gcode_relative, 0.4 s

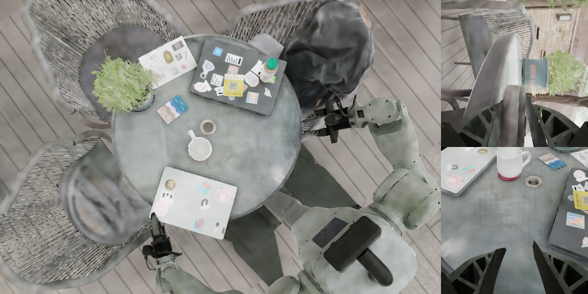R 273 -226 188, 42 61 -67, 82 -57 0, 35. L 408 427 26, 89 -42 -15, 13 -7 99, 21. Camera 378 86 1230, 4 -4 -100, -68 -74 0

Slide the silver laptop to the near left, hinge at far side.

T1 G91 G1 X0.0 Y0.0 Z0.0 A0.0 B0.0 C0.0 S35.6
T2 G91 G1 X-33.6 Y-1.0 Z-0.3 A-1.9 B-4.2 C6.5 S5.2
